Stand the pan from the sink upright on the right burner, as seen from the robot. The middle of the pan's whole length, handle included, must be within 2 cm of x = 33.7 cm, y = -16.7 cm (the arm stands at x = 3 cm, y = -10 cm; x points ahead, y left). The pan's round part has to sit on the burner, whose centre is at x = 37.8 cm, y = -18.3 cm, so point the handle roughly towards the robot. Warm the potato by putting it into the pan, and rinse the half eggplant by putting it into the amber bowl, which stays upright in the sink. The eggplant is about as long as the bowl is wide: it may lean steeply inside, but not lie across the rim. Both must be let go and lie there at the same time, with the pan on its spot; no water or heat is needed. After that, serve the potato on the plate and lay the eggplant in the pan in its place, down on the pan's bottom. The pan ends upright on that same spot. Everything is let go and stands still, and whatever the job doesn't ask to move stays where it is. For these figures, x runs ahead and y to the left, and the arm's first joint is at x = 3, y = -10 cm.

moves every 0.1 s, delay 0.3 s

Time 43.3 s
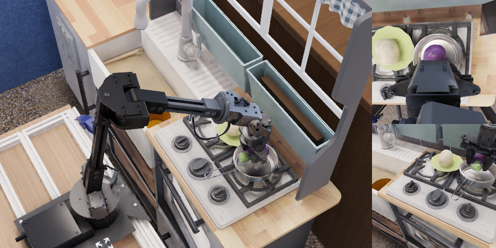C553 R530761425511598514452493587034

hold
hold
hold
hold
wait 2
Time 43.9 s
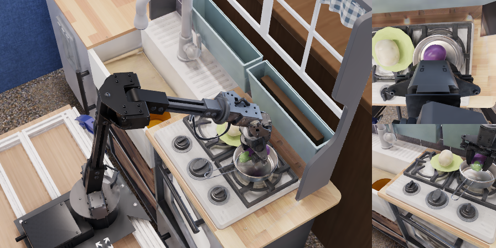C553 R530761425511598514452493587034

R502509499500502501500
R504519498500503501500
R503520498
R500517498
R500514499
R499513500
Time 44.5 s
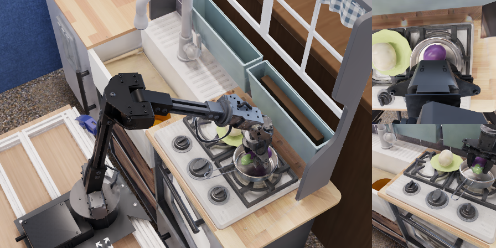C553 R532766425511598514453493588034

R499509500
R499504500
hold
hold
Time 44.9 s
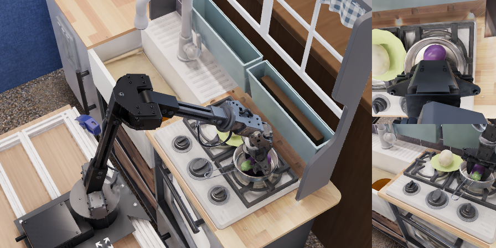C553 R532770425511598514454492588034

hold
R500501500500500500514
R499500500500500500511
R499500500500500500506
hold
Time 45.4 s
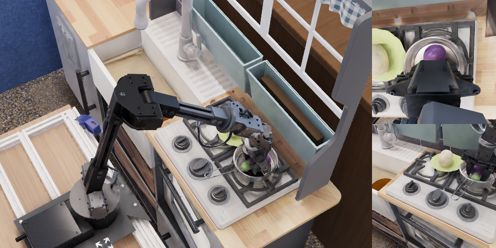C553 R532770425511598514454492588037

hold
hold
R500494501
R500488501
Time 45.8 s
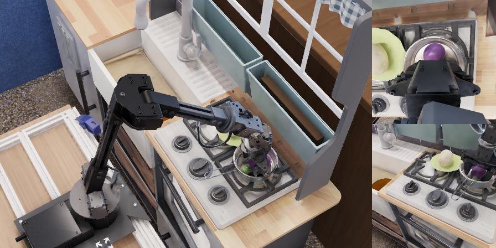C553 R532770425511598514454492588044

R500480502
R499473502
R497461493
R495451483
R494456471
R494465464
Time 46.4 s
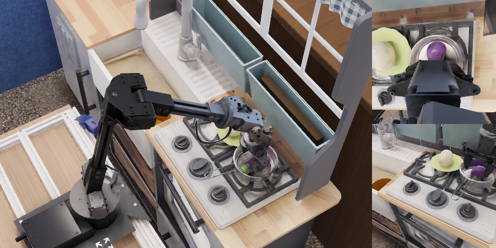C553 R530762425509598515453491588044

R494477470
R495484479
R497492490
R499496496
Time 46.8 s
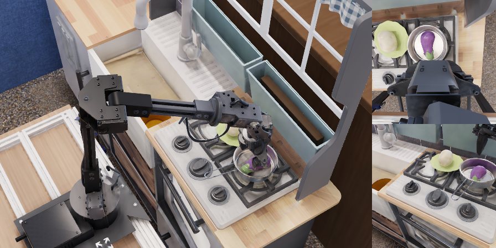C553 R528747413511598515455491589044

R499498499
R499498499
R499499499
R499499499
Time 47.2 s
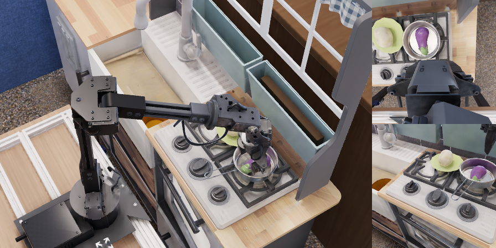C553 R528746411511598515455492589044

R499498499
R500498499
R499498499
R499498499
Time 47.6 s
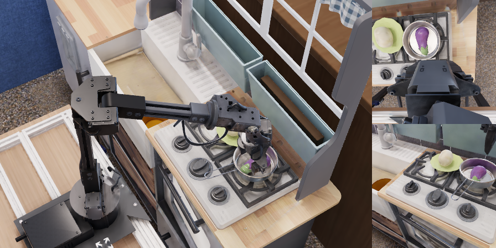C553 R528746411511598515455492589044

R499499499
R499498499
R499498499
R499499499
